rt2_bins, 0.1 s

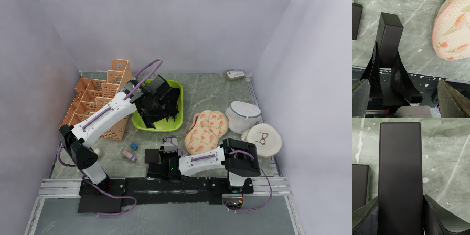R 148 1 76, 87 8 -49, 9 -100 -1, 30. L 221 36 244, 27 -16 -95, 38 -89 26, 58. Camera -188 1 957, 52 -4 -85, -2 -100 4

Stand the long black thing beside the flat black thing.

0 128 128 123 129 127 128 255 128 128 128 128 128 128 91
